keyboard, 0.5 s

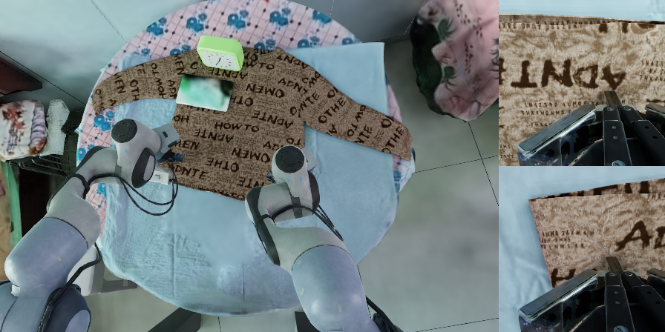R 10 1067 152, -2 100 -2, -98 -2 20, 0. L -390 1066 238, 2 100 -1, -98 2 20, 1. Camera 1087, -10 98 19, 99 11 0

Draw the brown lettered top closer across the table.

L> x1
